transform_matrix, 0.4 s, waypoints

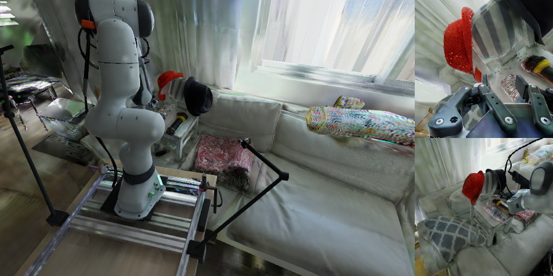R 561 168 483, 88 -22 -42, -46 -65 -61, 51. Camera -488 -376 1135, 74 16 -65, 21 -98 0
matrix: 0.137 -0.459 0.878 0.561 -0.729 -0.646 -0.224 0.168 0.670 -0.609 -0.424 0.483; gripper: 0.051

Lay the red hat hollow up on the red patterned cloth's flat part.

matrix: 0.160 -0.110 0.981 0.609 -0.456 -0.889 -0.026 0.210 0.875 -0.444 -0.193 0.448; gripper: 0.046
